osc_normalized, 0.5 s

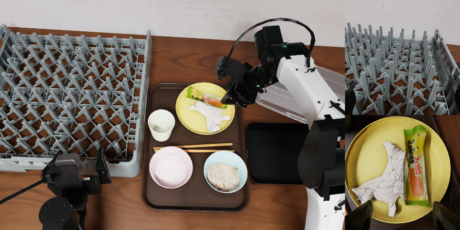R 470 -83 115, 11 49 -86, 95 -30 -5, 55. L 241 278 177, 98 12 -15, 13 -99 7, 91. Camera 15 54 846, 46 2 -89, 7 -100 1

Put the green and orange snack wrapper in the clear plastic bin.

[0.023, 0.012, -0.043, 0.000, 0.004, 0.004, -0.18, 0.000, 0.000, 0.000, 0.000, 0.000, 0.000, -1.00]
